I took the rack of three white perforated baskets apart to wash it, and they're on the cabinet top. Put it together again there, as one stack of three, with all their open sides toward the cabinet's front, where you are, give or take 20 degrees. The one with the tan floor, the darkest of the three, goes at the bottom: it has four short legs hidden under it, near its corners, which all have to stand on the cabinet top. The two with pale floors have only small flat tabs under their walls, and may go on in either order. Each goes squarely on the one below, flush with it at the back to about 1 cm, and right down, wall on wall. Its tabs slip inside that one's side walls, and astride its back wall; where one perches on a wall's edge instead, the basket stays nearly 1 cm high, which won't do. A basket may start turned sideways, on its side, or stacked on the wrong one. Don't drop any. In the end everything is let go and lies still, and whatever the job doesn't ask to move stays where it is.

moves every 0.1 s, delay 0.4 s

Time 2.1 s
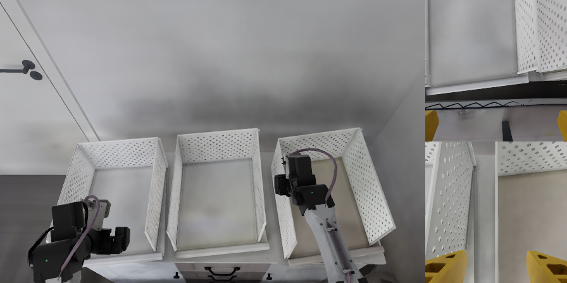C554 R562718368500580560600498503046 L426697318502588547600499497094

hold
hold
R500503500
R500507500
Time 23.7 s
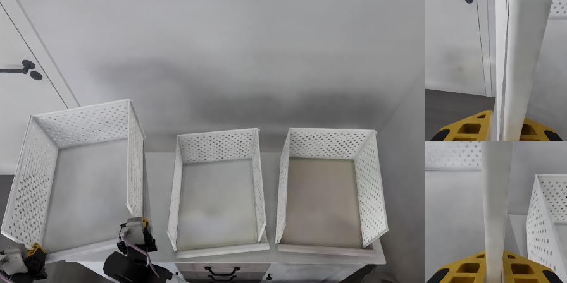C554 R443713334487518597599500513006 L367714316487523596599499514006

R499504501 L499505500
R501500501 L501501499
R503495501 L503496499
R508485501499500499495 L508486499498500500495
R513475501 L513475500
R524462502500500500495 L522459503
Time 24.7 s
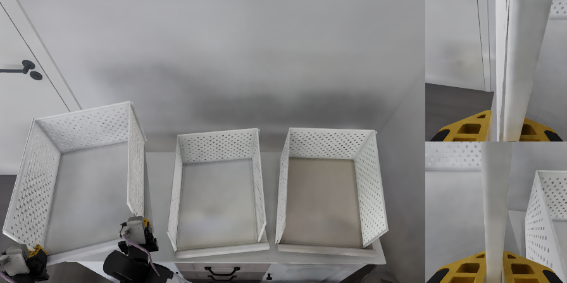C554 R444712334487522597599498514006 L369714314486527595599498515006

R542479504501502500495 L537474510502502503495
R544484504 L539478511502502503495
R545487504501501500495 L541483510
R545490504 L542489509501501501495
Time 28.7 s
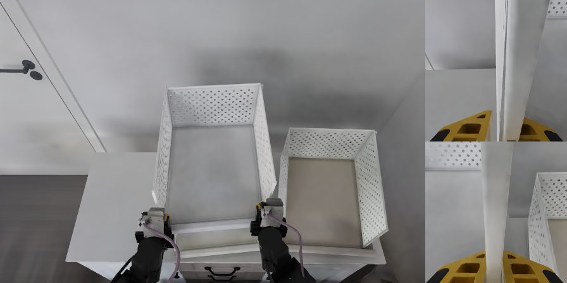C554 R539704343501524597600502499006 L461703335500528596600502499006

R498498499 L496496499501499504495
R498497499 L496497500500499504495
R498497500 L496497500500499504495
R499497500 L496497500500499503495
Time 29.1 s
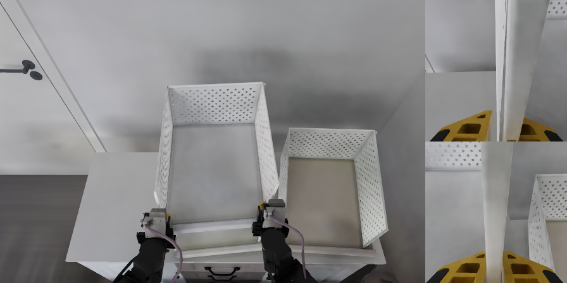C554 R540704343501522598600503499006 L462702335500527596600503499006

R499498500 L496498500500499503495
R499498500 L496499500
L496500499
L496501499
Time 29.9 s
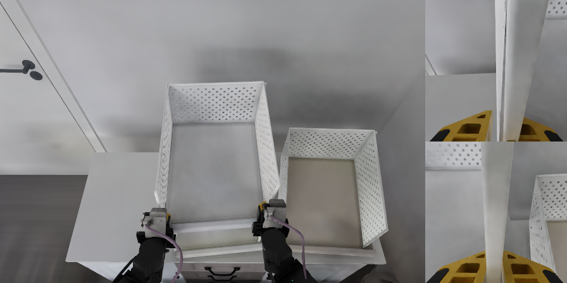C554 R540703343500522598600504499006 L462701335500526597600505499006

L499502500
hold
hold
L499502500
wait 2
L500502500
R500501500 L499504500
R500503501 L499506501
R500509502 L499511501
R500514502 L499515502
R499518502498500498495 L499519502
R499524501496499498495 L499526501496500499495
R499526502496499498495 L499528501496499499495
R499527502496499498495 L499528502496499499495
R499527502496499498495 L499528502496499499495
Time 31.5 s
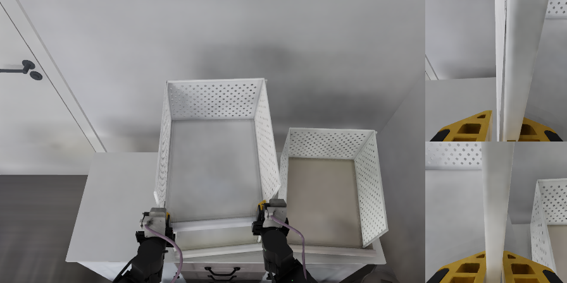C554 R540702343500519598600505500006 L462699335499522597600506499006

R499527502496499498495 L499528502496499499495
R499526502495499498495 L499528502495500499495
R500525502495499498495 L499527502495500499495
R500523502495500498495 L500524502495500499495
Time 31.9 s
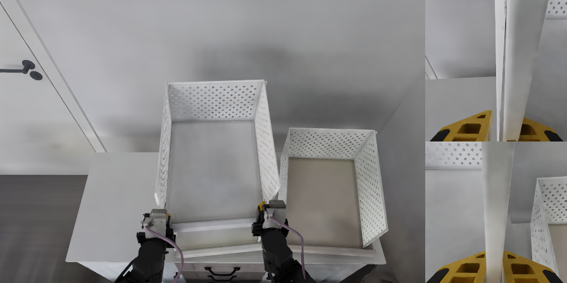C554 R540704343499518598600505500006 L462701335499522598600505499006

R500522501496500499495 L500523502495500500495
R500521501496500499495 L500522502496500499495
R500522501496500499495 L500522502496500499495
R500521502496500498495 L500522502495500499495
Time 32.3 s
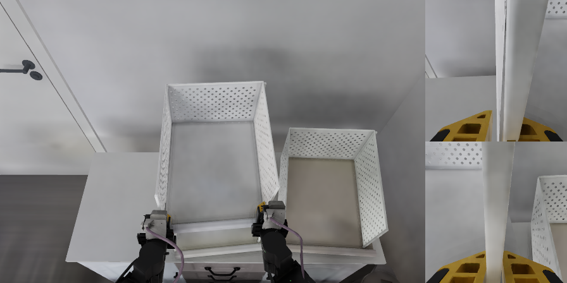C554 R540706343499519598600505500006 L462703335499522598600505500006

R500518501496500499495 L500519502496500499495
R501512500497500499495 L500513502497500499495
R501505500 L500507501
hold
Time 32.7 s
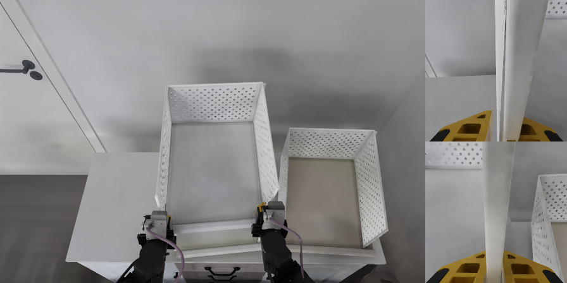C554 R540707343499519598600504500006 L462705335499523597600505500006

hold
hold
R500499499 L500501500
hold
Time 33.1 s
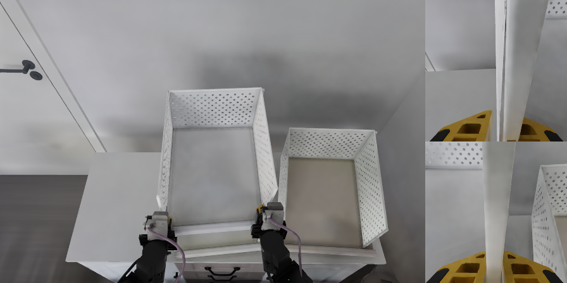C554 R540711344499522597600504500006 L462708335499526597600505500006

R501499498 L501500499
R502499497 L501500498
R502500495 L501500497
R503500494499501499495 L502500496
R504501493 L503501495499501500495
R506502493 L504502494
R506503493 L504503494
R505504492 L504504493
R504504493499500498494 L502506494499500499495
R503505494 L502509495
R502505496499500497494 L500510495499500498495
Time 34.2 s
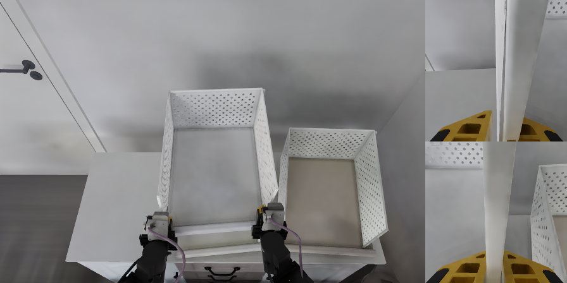C554 R540711343499523597600504500006 L462709335500526597600505499006

R501505496498500497494 L500512496498500498495
R501505496498501497494 L499512496498500498495
R501505497498501497494 L499512497498500497495
R501505497498501497494 L499512497498500498495
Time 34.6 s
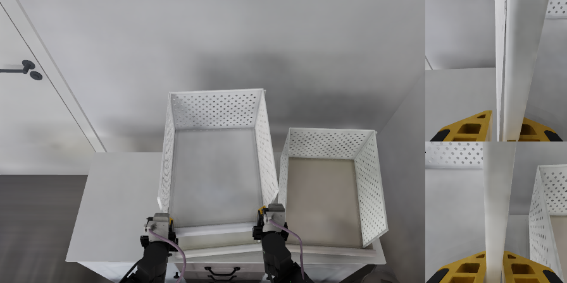C554 R541711342500523597600502500006 L463710335500526597600503499006

R501505497498501498494 L499511497
R501505497 L499508497
R501505498 L499507497
R501505497 L499506497
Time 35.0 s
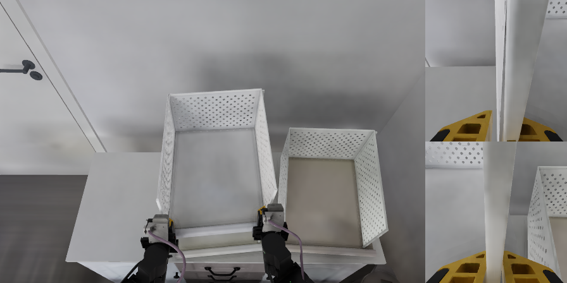C554 R541711342500523597600499501006 L463712334501526597600500499006

R501504498 L499507497
R501504498 L499506497
R501504498 L499506498
R501504498 L499505498
R501504499 L499505498
R501504500 L499505499
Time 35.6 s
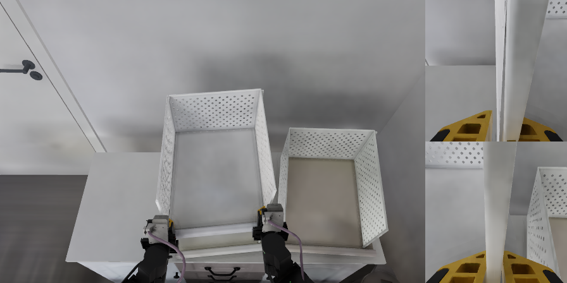C554 R541711342500523597600498501006 L463713334501526597600499499006

R501504500 L499505499
R501503500 L499504499
R501503500 L499504499
R501503501 L500504499
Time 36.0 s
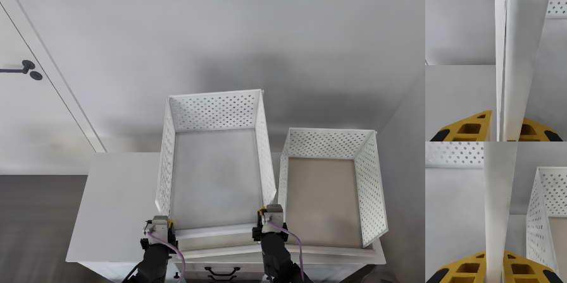C554 R541711342500523597600498500006 L463713334501526597600499499006

R501503501 L500504500
R501503501 L500504500
R501503501 L500504500
R501503501 L500504500
R500503500 L500504500
R500503500 L500503500
R500503500 L500503500
R500503500 L500502500
R500502500 L500502500
R500502500 L500502500
R500502500
R500502500 L500502500
R500502500 L500502500
R499502500
R499502500
R500502500
hold
R500502500500500500514 L500501500500500499514
L500501500500500499505
R500500500500500500522 L500500500500500499523
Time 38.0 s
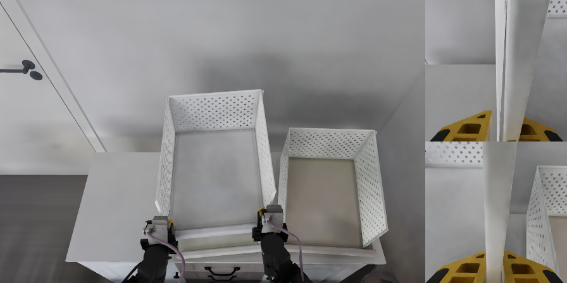C554 R541712342500523597600498500006 L463713334501526596600499499006

R497500499500499501513 L504499500500502498517
R496497496500498502515 L506497496499503498518
R496495493500497502509 L511495493499505497509
R495492482500497502500 L513490483500506496505
R494489473500496502500 L514488475501506496500
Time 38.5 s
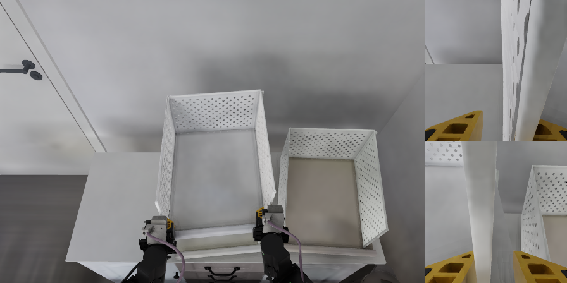C554 R542712341504524597600496497028 L460713334497526596600502503026

R495489461502497504500 L515487463502506495500
R498488455503499506500 L515489456502505494500
R499501457503500507507 L514500458502504492506
R500511463504502509507 L511510463503502489506
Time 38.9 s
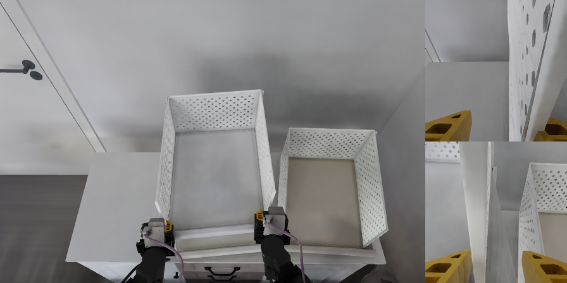C554 R543712338504526596600494498039 L459713330494528596600505505040

R500525476505503512500 L509528476502501488500
R500532486506504514500 L508540485500501487500
R500541495506504515500 L509552492498501487500
R498550499504503513500 L512556496497503486500
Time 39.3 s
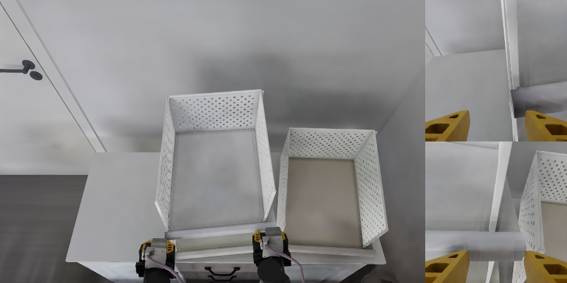C554 R541718323501531595599487503044 L460717316496532595599512500044

R496552504503501511500 L514555501495503486500
R495550507502501510500 L515557505492504488500
R494539512502500509500 L516548510491505488500
R493532515502499509500 L517540511490506488500
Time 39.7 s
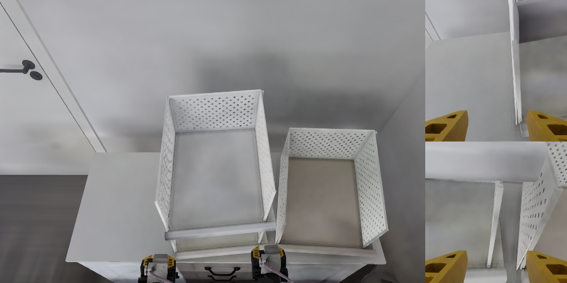C554 R542736318502529596599490501046 L458735311493534594599512503045

R491516516503498510500 L520525511492507487500
R489507514502498509500 L523515511494507487500
R487493512504498510500 L523504508497507487500
R485484512506498511500 L523498507499507487500
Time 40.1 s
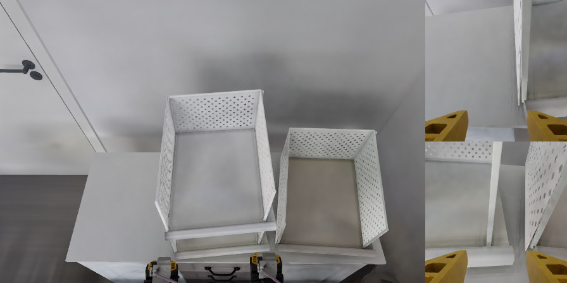C554 R543757320504530595600492499046 L456755312490542590599513505045

R484480512507498512500 L524492507501506487500
R485479512507498512500 L523491507502506487500
R485479512508498512500 L523490507502505488500
R485479512508499512500 L522490507502505488500
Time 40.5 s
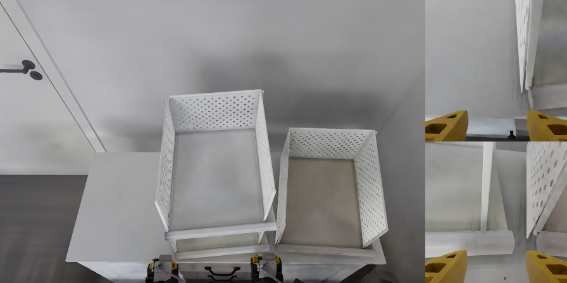C554 R544765320505534594599489499046 L456763314490549586599513504045

R488485509505499509500 L520491506502505489500
R492491505503499506500 L517490507502504491500
R495493503502500505500 L512492505502502494500
R497494502502500504500 L508494504502501496500
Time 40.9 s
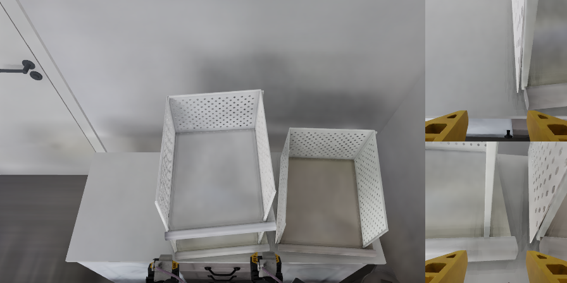C554 R543763322503531595600493500046 L457763314493550586599510502045

R498495502501500503500 L503496502
R499496501 L501498500
R500497501
hold
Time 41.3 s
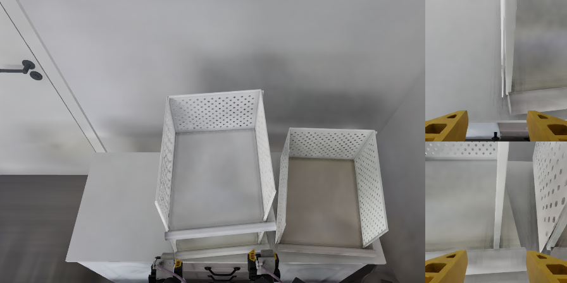C554 R540762323500529596600497501046 L461761315499550587600503499045

hold
hold
hold
hold
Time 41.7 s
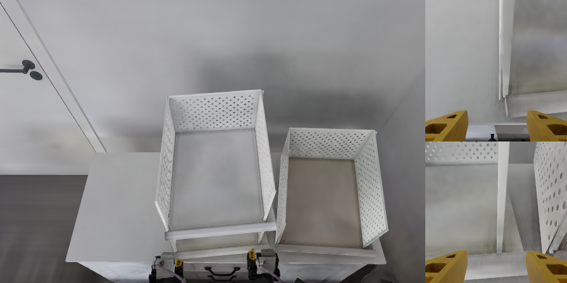C554 R540760324500528596600500501046 L461761315500549587600501499046

hold
hold
R500501503 L499502504501500501500
R500502507 L499503507502500501500
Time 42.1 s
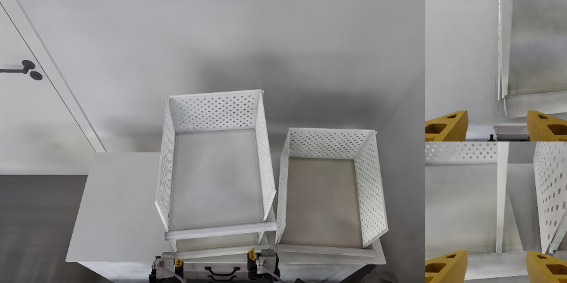C554 R540760324500528596600500501046 L462761315501549587600501499046

R499506515 L498508515505500502500
R499511521500500499500 L496513520506500504500
R499516524 L491523520504500508500
R498519524498498497500 L491527519503501510500
R497518521499498497487 L492527515500502509487
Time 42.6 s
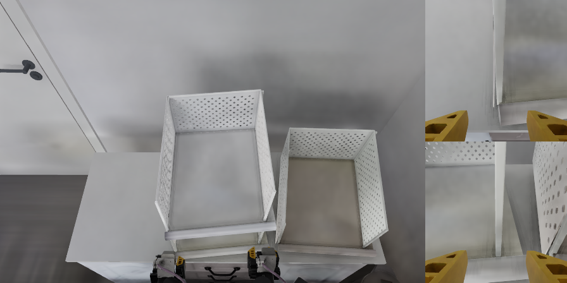C554 R541760326500527596600501500046 L464758318503544590600497499046

R496518517499497498487 L494525513499502508487
R497518510498497497487 L497519511498503506487
R499517507498498497493 L498518508497502505493
R499514504498498497500 L497514504497502504500
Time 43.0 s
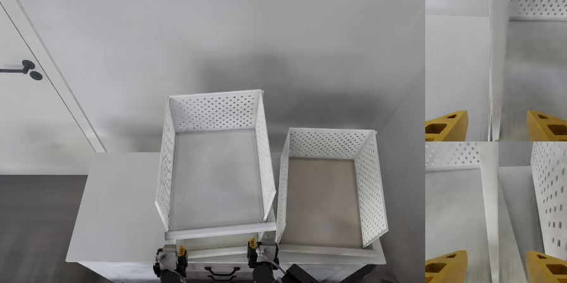C554 R541762334502526597600502497043 L463761327501532595600496501042

R499512502498498497500 L497511503498502503500
R500510500499499497500 L496509501498502502500
R500509499499499497500 L497509499497501502500
R500510498498499497500 L497508499497501502500
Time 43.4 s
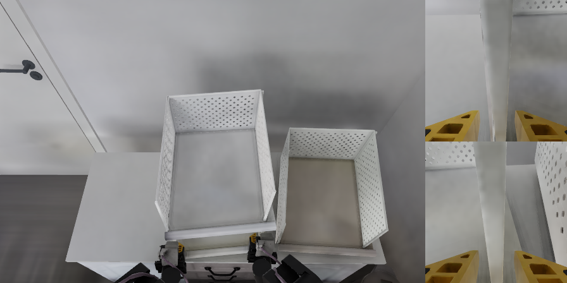C554 R541766339501526597600503498027 L463765330500532595600500500027

R500509498498499497500 L497507499498501502500
R500508498498499497500 L497507498498501502500
R500507498 L497506498
R500504499 L498504498
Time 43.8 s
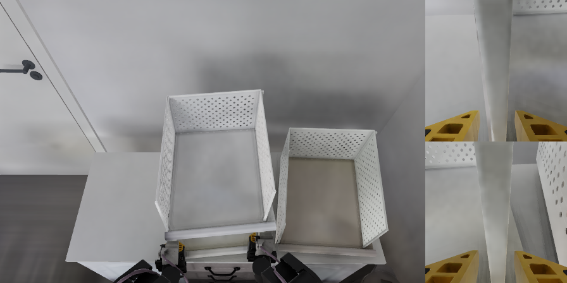C554 R541766339501526597600502498027 L463766331500531595600500499027

R500503499 L498503498
R500503499 L498502498
R500503499 L498502498
R500503499 L499501498
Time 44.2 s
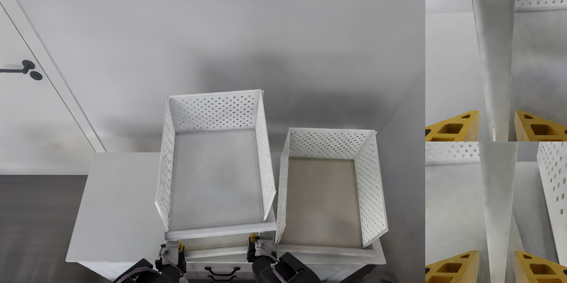C554 R541768339501527596600501499027 L463767331501532595600501499027

R500503499 L499501498
R500503499 L499501498
R500503499 L499501498
R500503499
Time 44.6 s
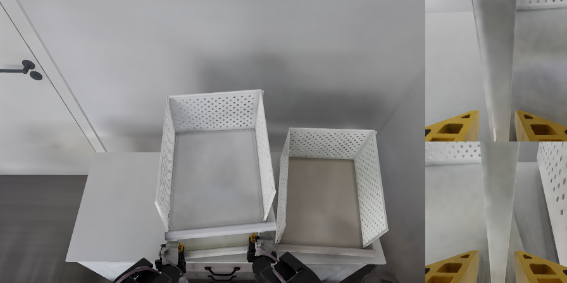C554 R541768339501527596600501499027 L463768331501533594600502498027

R500503499
R501503499
R501503499499500499473 L499501500499500500474
R500502499499500499473 L499501500499500500474
R501502498499500500493 L500501500500500500493
R501502498499500501495 L499500500500500503495
R501502498499500501495 L499501500500500503495
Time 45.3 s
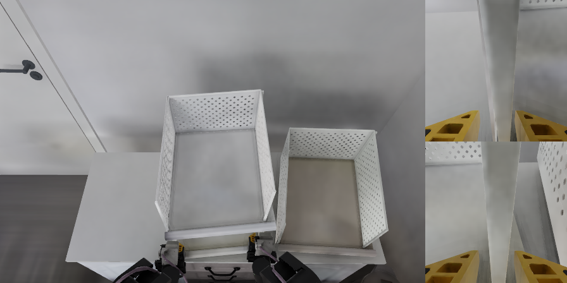C554 R541768340501526596600501499017 L463768331501533594600502498017

R500502498499500501495 L499500500500500503495
R500502498 L499501500500500503495
R501502498
R501502498
R501502498
R501502498
R501502498
R501502498
R501502498
R501502498
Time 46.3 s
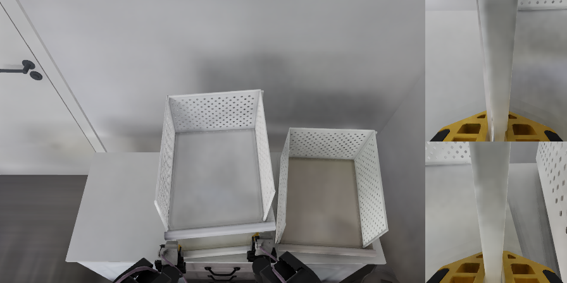C554 R541768340501526596600500499006 L463768331502533594600499499006

R501502498
R501502498
R501502498
R501502498
R501502498 L498500500
R501501498 L498499500
R501499499500500500495 L499498500
R501498499 L499496500
R500495499501500500495 L499494500501500501495
R500493499 L499490500
R500489499502500500495 L499488500503500501495
R500486500503500500495 L500485500504500500495
R500481500504500500495 L499482500504500500495
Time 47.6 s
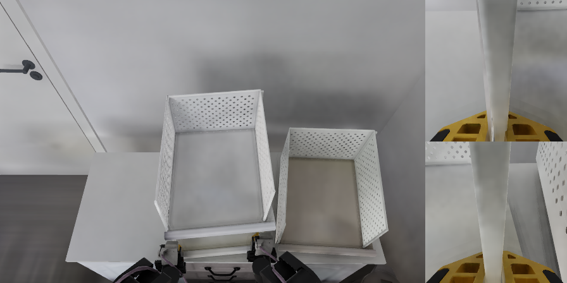C554 R541768340501526596600500499006 L463768331502533594600499498006

R500476500505500500495 L498477500505500500495
R500466500505500500495 L498468500505500500495
R500458500506500499495 L499462500506500499495
R500452501507500500495 L500457501507500499495
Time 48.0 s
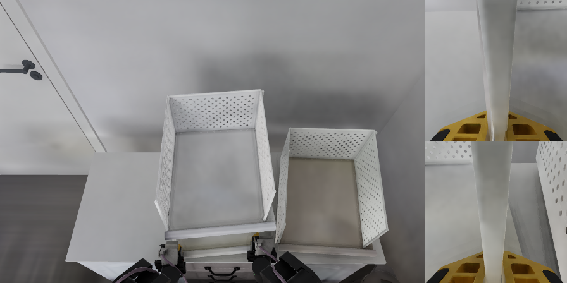C554 R541767340502527596600500498006 L463767331502533594600500498006

R500449502509500499495 L500455502508499499495
R501448503510501499495 L500456504509499498495
R501448504511501499495 L500456506510499498495
R501452506512501499495 L501461508511499498495
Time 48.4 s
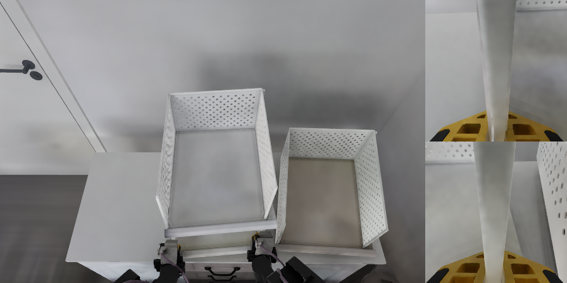C554 R541765339501530595600501499006 L463763330502535594600501498006

R501455507513501499495 L502463510512499498495
R502456507514501499495 L502465510512499498495
R502457507514501499495 L502465510512499498495
R502457507514501499495 L502465510512499498495
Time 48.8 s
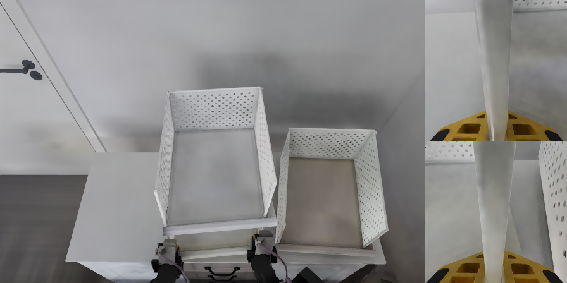C554 R540762337500533594600501500006 L462760328502538592600502497006

R502457507514501499495 L502465510512499498495
R501458508513501499494 L502467510512498498495
R501462508511501498494 L502472509510498497495
R500471507509501498494 L501480507507498497495
R500482505506501499494 L500488506504498498495
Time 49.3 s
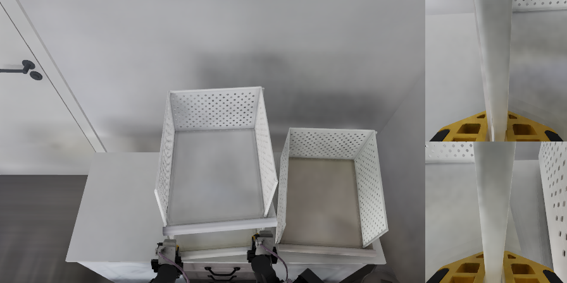C554 R540761337500533594600501500006 L462758328502538593600503497007

R499491504503501499494 L500495505502498498495
R499494503 L501498503500498497495
R499494503 L501499503500498498495
R499495503 L500499503500498497495
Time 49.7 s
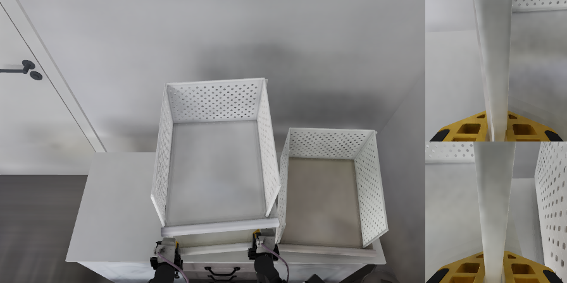C554 R540753338500525597600500500006 L462752330503530596600502497007

R499496503 L499500501500498498495
R499497502
R499498502
L500502500
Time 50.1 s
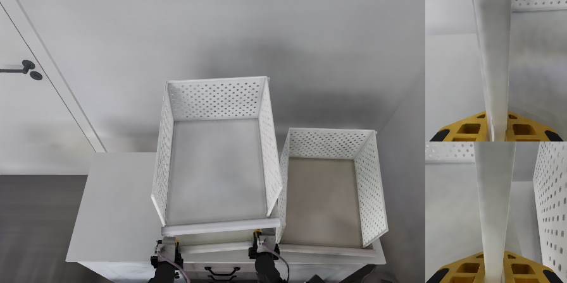C554 R541752339501523597600500499006 L463751331502529596600503497006

L500502500
hold
L501502500
L501502500
